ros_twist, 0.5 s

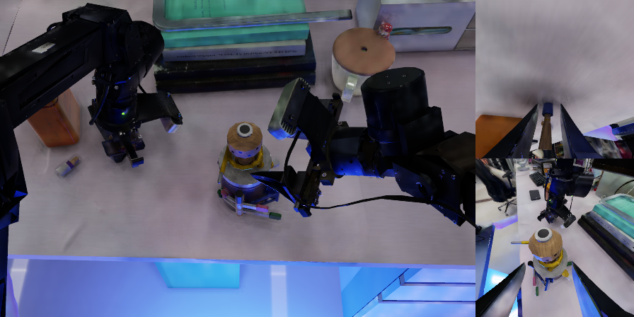R 304 -35 144, 28 81 -51, 94 -35 -3, 70. L 387 210 14, -12 23 -97, -90 -44 0, 28. Camera 6 3 682, 48 1 -88, 0 -100 -1

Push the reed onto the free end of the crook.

right_twist: {linear: {x: 0.000, y: 0.000, z: 0.000}, angular: {x: 0.00, y: 0.00, z: 0.00}}
right_gripper: {position: 0.070}
left_twist: {linear: {x: 0.001, y: 0.001, z: -0.001}, angular: {x: 0.00, y: -0.01, z: 0.00}}
left_gripper: {position: 0.003}
